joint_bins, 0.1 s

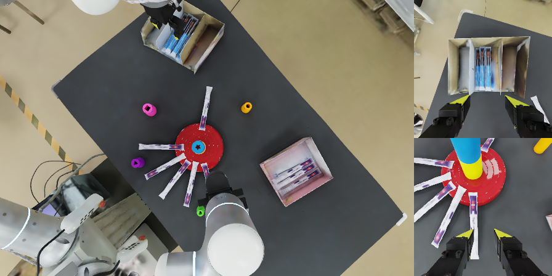R joints 47 -41 -31 127 -32 58 -15, 547 -130 68, 6 14 -99, 91 -42 0, 34. L joints -17 -50 33 62 22 19 -21, 745 349 153, 0 0 -100, 33 -94 0, 59. Camera 601 -7 845, 3 4 -100, 77 -64 0

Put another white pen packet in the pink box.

128 128 128 129 128 129 128 106 128 128 128 128 128 128 128 180
